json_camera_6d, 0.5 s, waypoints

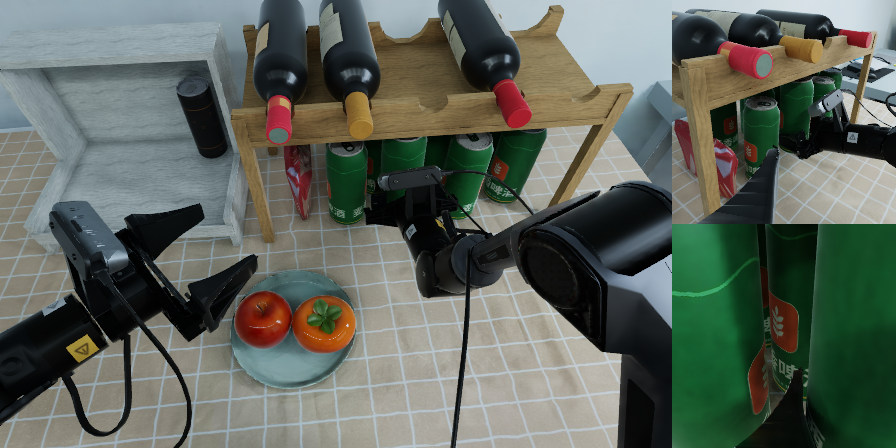R 106 -64 714, -14 -57 81, 99 -16 6, 65. L -120 17 433, 72 -50 48, 69 53 -49, 89. Camera 595, -3 -62 -79
{"right": {"position": [0.106, -0.064, 0.714], "rotation": [-0.090, -0.804, -0.588, 0.986, -0.155, 0.061], "gripper": 0.065}, "left": {"position": [-0.120, 0.017, 0.433], "rotation": [0.009, -0.686, -0.728, 0.695, 0.528, -0.489], "gripper": 0.089}}

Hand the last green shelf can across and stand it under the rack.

{"right": {"position": [0.113, -0.075, 0.733], "rotation": [-0.062, -0.793, -0.606, 0.995, -0.095, 0.022], "gripper": 0.050}, "left": {"position": [-0.126, 0.025, 0.441], "rotation": [0.045, -0.693, -0.719, 0.712, 0.527, -0.463], "gripper": 0.088}}
